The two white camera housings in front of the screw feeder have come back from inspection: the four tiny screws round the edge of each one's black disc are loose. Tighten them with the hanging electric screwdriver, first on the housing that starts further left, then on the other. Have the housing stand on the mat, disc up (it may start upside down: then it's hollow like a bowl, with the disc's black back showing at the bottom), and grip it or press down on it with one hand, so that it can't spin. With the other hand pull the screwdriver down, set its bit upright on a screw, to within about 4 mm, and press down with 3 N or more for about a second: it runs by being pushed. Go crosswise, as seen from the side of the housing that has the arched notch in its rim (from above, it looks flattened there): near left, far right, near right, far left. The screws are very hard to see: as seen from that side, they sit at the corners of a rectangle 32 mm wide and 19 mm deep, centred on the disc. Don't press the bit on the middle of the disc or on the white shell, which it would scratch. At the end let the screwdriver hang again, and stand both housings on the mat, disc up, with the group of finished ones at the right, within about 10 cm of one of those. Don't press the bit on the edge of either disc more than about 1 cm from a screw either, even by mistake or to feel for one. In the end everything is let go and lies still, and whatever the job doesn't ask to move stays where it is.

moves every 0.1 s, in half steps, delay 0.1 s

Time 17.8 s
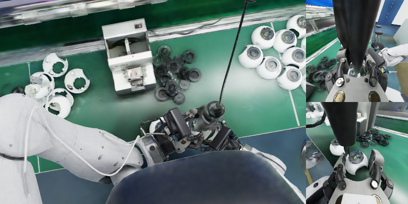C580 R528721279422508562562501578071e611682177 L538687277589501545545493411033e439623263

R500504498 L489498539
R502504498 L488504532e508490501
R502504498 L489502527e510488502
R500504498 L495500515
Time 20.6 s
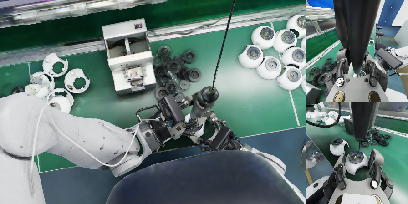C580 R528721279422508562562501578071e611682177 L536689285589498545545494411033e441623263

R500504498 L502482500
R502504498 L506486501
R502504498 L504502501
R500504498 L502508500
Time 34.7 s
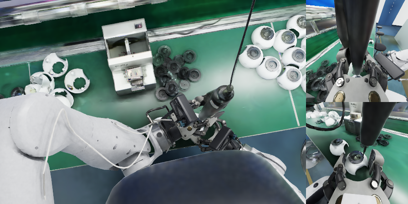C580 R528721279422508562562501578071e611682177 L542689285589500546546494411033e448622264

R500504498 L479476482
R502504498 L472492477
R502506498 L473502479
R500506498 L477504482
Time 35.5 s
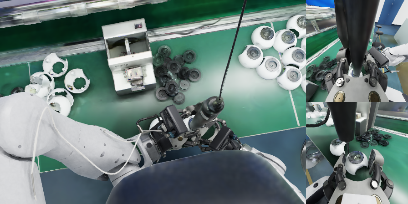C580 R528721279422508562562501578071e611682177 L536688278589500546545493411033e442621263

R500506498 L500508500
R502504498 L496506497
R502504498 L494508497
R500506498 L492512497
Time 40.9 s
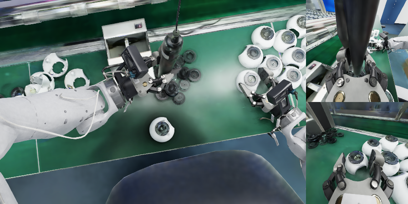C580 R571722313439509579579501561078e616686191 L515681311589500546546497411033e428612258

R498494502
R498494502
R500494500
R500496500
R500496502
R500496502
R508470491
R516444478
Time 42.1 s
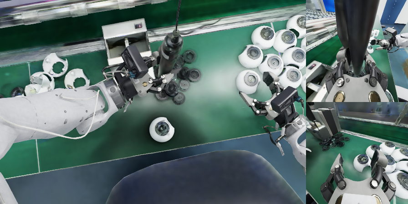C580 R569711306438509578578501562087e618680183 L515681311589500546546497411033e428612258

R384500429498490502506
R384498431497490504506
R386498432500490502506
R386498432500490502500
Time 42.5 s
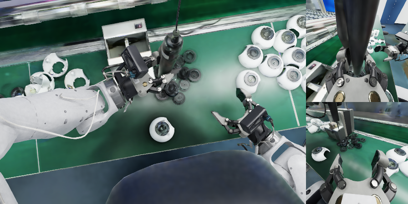C580 R546710291433510574574500567093e613678174 L515681311589500546546497411033e428612258

R386496432497490504500
R386494433497490504500
R393494437500492502500
R399496440500492502500
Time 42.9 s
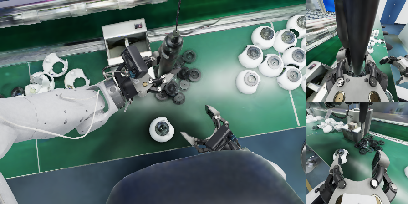C580 R526710280429510570570500571095e608679170 L515681311589500546546497411033e428612258

R422496456497494504505
R446496470499496504505
R476498488
R491500494
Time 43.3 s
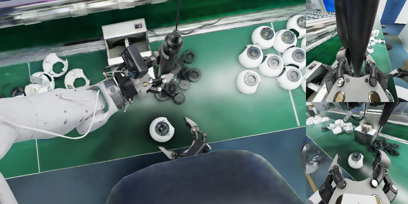C580 R510709270426509566567501574099e602680168 L515681311589500546546497411033e428612258

hold
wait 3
R490520510
R480540521
R477548525
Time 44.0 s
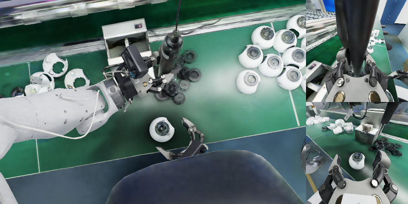C580 R508712271426509566567501574100e601682169 L515681311589500546546497411033e428612258

R476546522
R481538517
R483530513
R490516508500498500460
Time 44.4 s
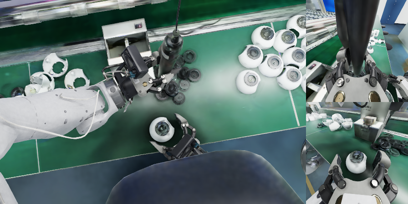C580 R504720275426509567567501574100e596688173 L515681311589500546546497411033e428612258

R495506503500498500460
R500500500500500500460
R500502498498500500480
R500502500498500500488
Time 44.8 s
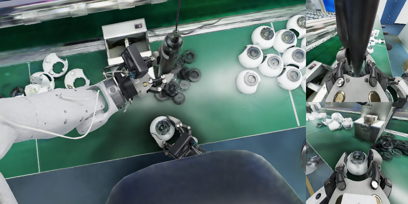C580 R503721276425509566566501575061e595689175 L515681311589500546546497411033e428612258

R500502500500500500488
R500502498500500500488
R500506498
R500508500
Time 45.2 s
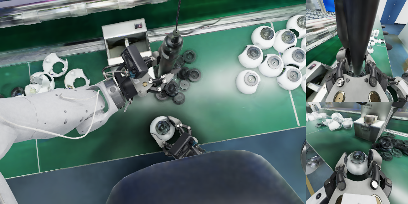C580 R503721276426508566567501575061e595689175 L515681311589500546546497411033e428612258

R500508500
R500508500
R500508498
R502508498
R502506498
R500506498
R500506498
R500506498
R500506500
R500506500
R500506498
R502506498
R502506498
R500506498 L502500474500504502490
R500506498 L505502446500508502490
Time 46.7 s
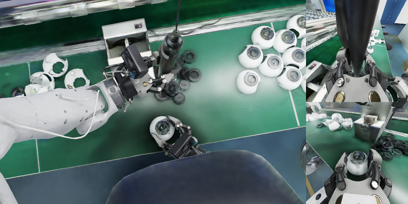C580 R503721276426508566567501575061e595689175 L515681311589500546546497411033e428612258

R502506498 L502504421495510503490
R502506498 L497506414493512507490
R500506498 L497508410492512509490
R500506498 L497510412494512511490e474482483
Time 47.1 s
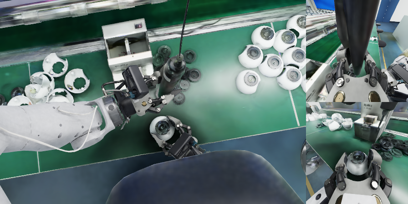C580 R503721276426508566567501575061e595689175 L515681295592504539539496408033e426609256

R502506498 L509520414495514503490e477512494
R502506498 L518524422497514493490
R500506498 L525526439498514489490
R500506498 L526524456500512490490
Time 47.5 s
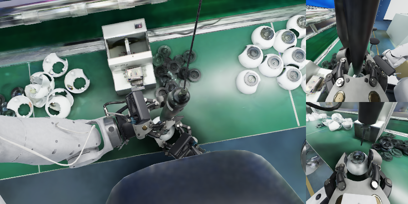C580 R503721276426508566567501575061e595689175 L517684279595504530530495405033e424610255

R502506498 L516516480501506494490
R502506498 L508508489
R500506498 L503504496
R500506498 L503502496
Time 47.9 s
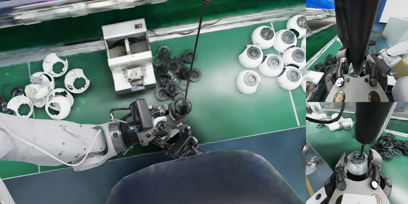C580 R503721276426508566567501575061e595689175 L520686276596500527527494404033e425615257

R502506498 L501502496
R502506498 L501502496
R500506498 L501502496
R500506498 L501502496
R502506498
R502506498
R500506498
R500506498
R502506498
R502506498 L500506500
R500506498 L502510500
R500506498 L502514500
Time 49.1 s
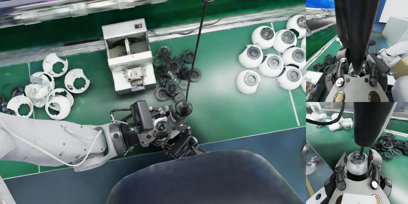C580 R503721276426508566567501575061e595689175 L520687275596500526526494404033e425616257

R502506498 L500514502
R502506498 L500512502
R500506498 L498508502
R500506498 L496508499
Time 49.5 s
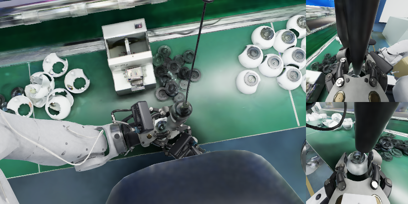C580 R503721276426508566567501575061e595689175 L520689275596500526526494404033e426618258

R502506498 L494508501
R502506498 L492510501
R500506498 L492512501
R500506498 L494512501
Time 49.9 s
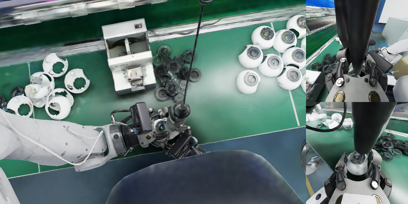C580 R503721276426508566567501575061e595689175 L520689275597499526526494404033e426619258

R502506498 L494512501
R502506498 L496512501
R500506498 L496512501
R500506498 L494512501
R500506498 L494512501
R502506498 L496512501
R502506498 L496512501
R500506498 L494512501
R500506498 L494512501
R502506498 L496512501
R502506498 L496512501
R500506498 L496512501
R500506498 L496512501
R500506498 L494512501
R502506498 L503494505
R502506498 L511478506
R500506498 L494474511
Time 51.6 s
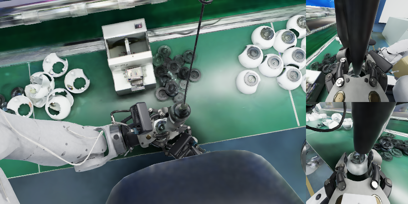C580 R503721276426508566567501575061e595689175 L520689275596500526526494404033e426618258

R500506498 L473476514
R500506498 L460494519
R502506498 L464502518
R502506498 L471506517
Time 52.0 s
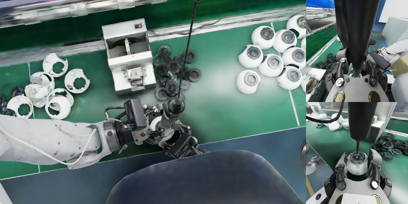C580 R503721276426508566567502575061e595689175 L516687277597500526526493404033e424615256

R500506498 L477504514e479506490
R500506498 L488508510e483512493
R500506498 L495512505
R502506498 L500512502
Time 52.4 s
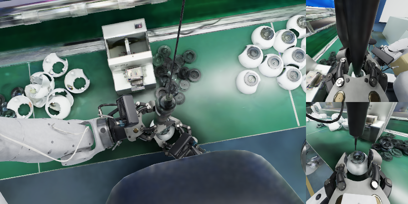C580 R503721276426508566567502575061e595689175 L512688279596500526526494404033e421616255

R502506498 L499508504
R500506498 L498506502
R500506498 L496508499
R502506498 L492510499
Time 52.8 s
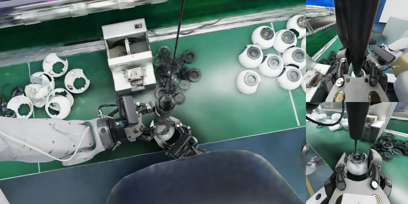C580 R503721276426508566567502575061e595689175 L512690279596500526526494404033e421617256

R502506498 L492512501
R500506498 L492512501
R500506498 L494512501
R502506498 L494512501
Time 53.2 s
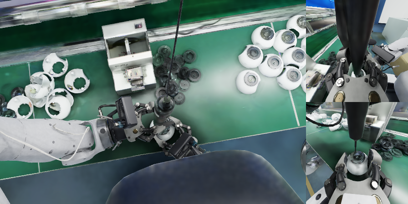C580 R503721276426508566567502575061e595689175 L512689278597499526526494404033e421618256

R502506498 L494512501
R500506498 L494512501
R500506498 L494512501
R502506498 L494512501
R502506498 L494512501
R500506498 L494512501
R500506498 L494512501
R502506498 L494512501
R502506498 L494512501
R500506498 L494512501
R500506498 L494512501
R502506498 L494512501
R502506498 L501496504
R500506498 L509478506
R500506498 L511476508
R502506498 L510476512
R502506498 L513494517
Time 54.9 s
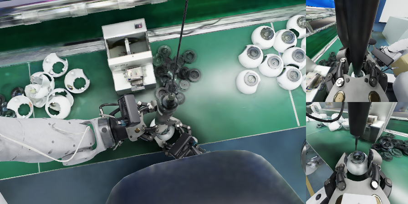C580 R503721276426508566567502575060e595689175 L513687279596501526526494404033e421615255

R500506498 L518502515
R500506498 L514506513
R502506498 L507512505
R502506498 L501514504
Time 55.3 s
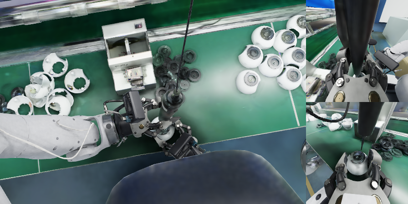C580 R503721276426508566567502575060e595689175 L515687281597500526526494404033e423616256

R500506498 L500512502
R500506498 L500506502
R502506498 L498506502
R502506498 L496508501
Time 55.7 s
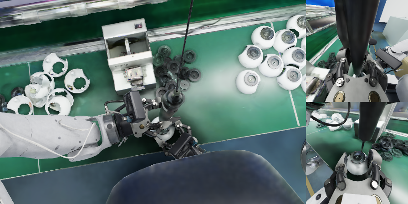C580 R503721276426508566567502575060e595689175 L516690281596500526526494404033e423618257

R500506498 L494512501
R500506498 L492512501
R502506498 L492512501
R502506498 L494512501
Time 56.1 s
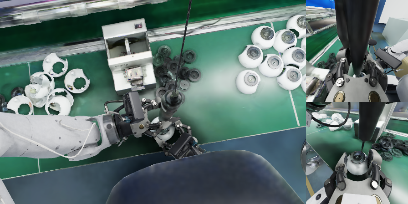C580 R503721276426508566567502575060e595689175 L515689281597499526526494404033e423619257

R500506498 L494512501
R500506498 L494512501
R502506498 L494512501
R502506498 L494512501
R500506498 L494512501
R500506498 L494512501
R502506498 L494512501
R502506498 L494512501
R500506498 L494512501
R500506498 L494512501
R502506498 L494512501
R502506498 L494512501
R500506498 L494512501
R500506498 L501496504
R502506498 L509478506
R502506498 L508476491
R500506498 L502476478
